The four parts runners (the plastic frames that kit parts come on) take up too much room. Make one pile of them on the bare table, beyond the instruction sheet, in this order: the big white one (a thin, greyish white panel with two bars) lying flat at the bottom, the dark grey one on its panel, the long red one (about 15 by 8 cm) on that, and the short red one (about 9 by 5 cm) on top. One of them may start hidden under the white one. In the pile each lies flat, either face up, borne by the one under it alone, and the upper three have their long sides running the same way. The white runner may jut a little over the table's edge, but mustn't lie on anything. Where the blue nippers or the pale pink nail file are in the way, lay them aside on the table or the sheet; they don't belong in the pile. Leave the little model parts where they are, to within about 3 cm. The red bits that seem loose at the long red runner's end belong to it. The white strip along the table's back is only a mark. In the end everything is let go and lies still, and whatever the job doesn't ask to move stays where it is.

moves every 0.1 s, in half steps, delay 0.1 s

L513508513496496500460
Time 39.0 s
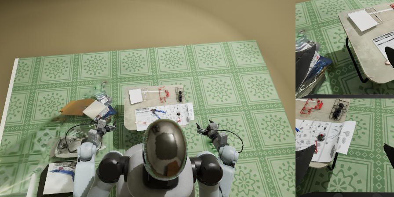C568 R596791325479558579597502525093e578757182 L437787332526555579595499469093e423738183

L528516527490494501460
L551520545486492501460e445546563
L559524557484490501460e421550593
L571526558482492501466
L569528560482492501477
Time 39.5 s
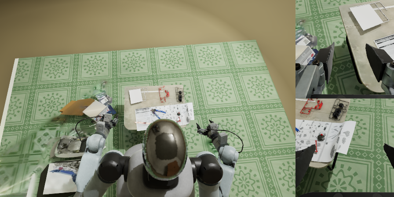C568 R596791325479558579597502525093e578757182 L445793341518565574598497479037e412746198

L567534556480492501490e378502691
L563536557478490503500e427522694
L559534559480490503500
L561532561482490503500
L562534563480488501500e533556658
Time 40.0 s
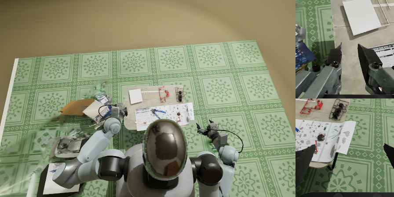C568 R596791325479558579597502525093e578757182 L460801356510577563599495491022e393753241

L562532565480488501500e550552649
L558532565482488503500
L560534563480488501500
L559536561480488501500e575524618
L554536563480486503500e569504616
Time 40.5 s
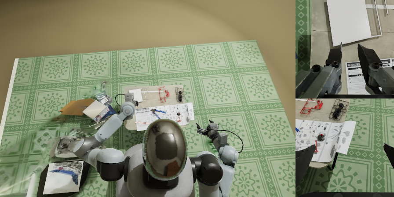C568 R596791325479558579597502525093e578757182 L476809371503587548600495503022e409766275

L553538561478486503500
L556536563478486503500
L543532562482488505500e541442618
L537530558484488505500
L530528538486490503500
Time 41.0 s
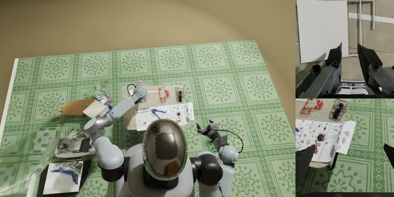C568 R596791325479558579597502525093e578757182 L491817385498594533599498514022e422760304

L522520529490492503500e531468550
L505512514494496502500e508474530
L498502508
hold
hold
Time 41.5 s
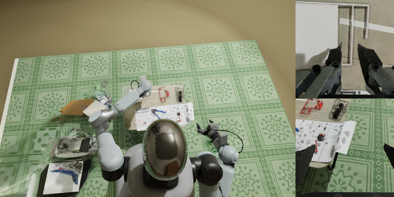C568 R596791325479558579597502525093e578757182 L494820390495596527598500519022e428755313

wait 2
L504530500
L508558502
L506562496
L502546498e493480512
L500534502e487470519
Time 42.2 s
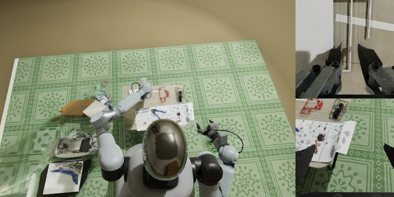C568 R596791325479558579597502525093e578757182 L496829390496596527598499518022e430757312

L492522504
L494516500
L498506500500500500491e492484508
L500502500500500500491e492484508
L496498502502500500487
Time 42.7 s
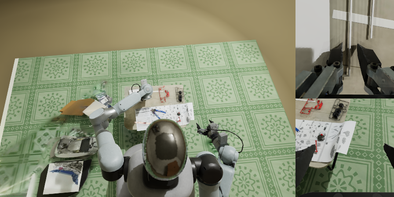C568 R596791325479558579597502525093e578757182 L496833390496596526598500518018e428752315

L498500500500500500489
L498502498500500500491
hold
hold
hold
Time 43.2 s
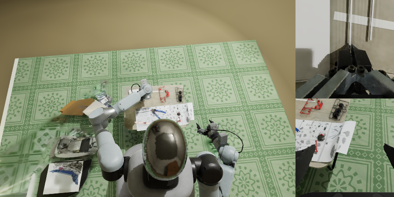C568 R596791325479558579597502525093e578757182 L496833391496596527598499518003e428751315

hold
L500470500
L500440500
L502448508
L504478506e495480510
Le496486508
hold
